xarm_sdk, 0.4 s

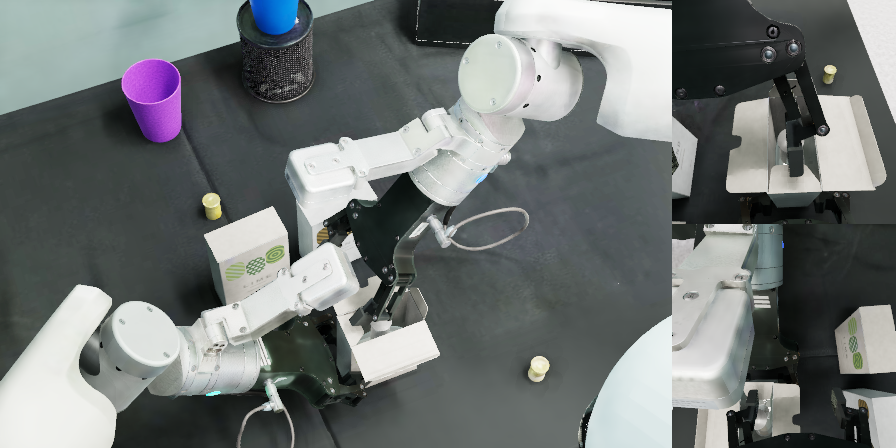R 435 31 127, -2 56 -83, 100 3 0, 70. L 397 41 44, 2 -77 -64, -100 -3 0, 36. Camera 6 207 961, 50 -19 -85, -36 -93 0
right.set_servo_cartesian([435.0, 30.7, 126.7, -179.8, -34.1, 91.8])
right.set_gripper_position(846)
left.set_servo_cartesian([396.8, 40.9, 43.6, -179.7, -50.4, -88.7])
left.set_gripper_position(441)

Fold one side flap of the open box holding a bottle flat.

right.set_servo_cartesian([438.3, -39.1, 145.4, -180.0, -43.6, 92.0])
right.set_gripper_position(850)
left.set_servo_cartesian([396.8, 40.9, 43.6, -179.8, -50.3, -88.6])
left.set_gripper_position(402)
